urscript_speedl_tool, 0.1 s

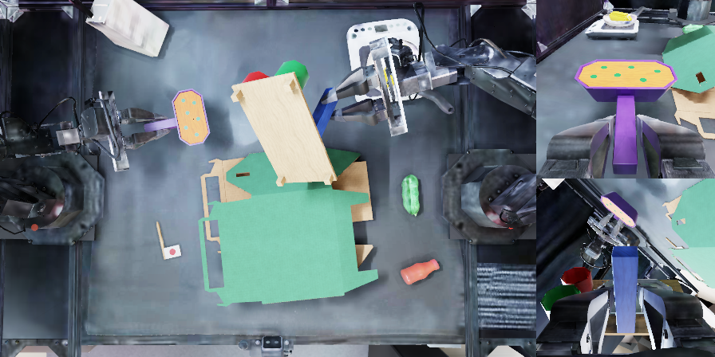R 97 610 143, -92 35 -19, 38 59 -71, 22. L -215 769 143, 92 34 21, 22 0 -98, 17. Camera 852, -1 100 4, 100 1 0

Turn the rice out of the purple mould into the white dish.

speedl(in_tool([0.001, 0.011, -0.005, 0.07, -0.34, 0.36]), a=5) # right
rq_move(255) # right
speedl(in_tool([0.117, 0.085, 0.045, 0.05, 0.12, 0.01]), a=5) # left
rq_move(255) # left
